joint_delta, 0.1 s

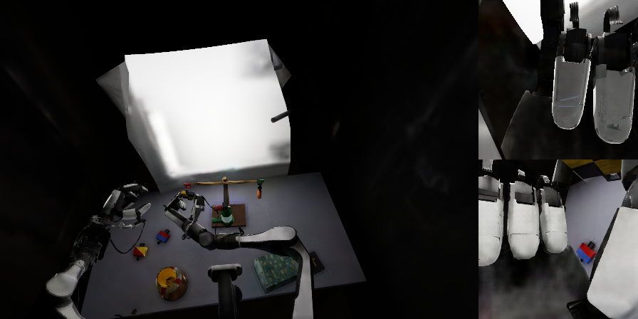R joints -17 -108 77 -112 -31 -58, 545 159 250, 85 -21 -49, -24 -97 0, 52, tips 42 106 68, 45 28 76, 27 72 3, 40 72 -13, 54 69 -27. L joints 61 -29 69 -10 -67 -18, 469 291 374, 20 -98 4, 95 21 23, 39, tips 29 -96 68, 27 -30 71, 28 -67 7, 43 -64 -4, 59 -60 -15. Camera -71 -33 1175, 65 -4 -76, -9 -100 -3

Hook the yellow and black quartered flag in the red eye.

R500500500500500500482t500500500i500500500 L500500500500500500506t500501500i500500500
